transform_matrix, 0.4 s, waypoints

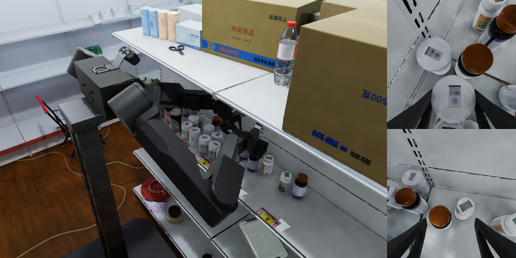R 456 -325 148, 75 14 -64, 17 -98 -1, 65. L 509 -156 95, 24 -55 -80, -91 -41 1, 53. Camera -298 -921 870, 49 67 -56, 81 -59 0
right matrix: 0.635 0.173 0.753 0.456 0.105 -0.985 0.137 -0.325 0.765 -0.008 -0.644 0.148; gripper: 0.065
left matrix: 0.333 -0.912 0.242 0.509 -0.728 -0.411 -0.549 -0.156 0.599 0.006 -0.800 0.095; gripper: 0.053

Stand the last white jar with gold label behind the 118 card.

right matrix: 0.635 0.171 0.753 0.456 0.104 -0.985 0.137 -0.325 0.766 -0.008 -0.643 0.148; gripper: 0.066
left matrix: 0.406 -0.843 0.354 0.507 -0.636 -0.538 -0.553 -0.147 0.656 -0.001 -0.755 0.196; gripper: 0.012
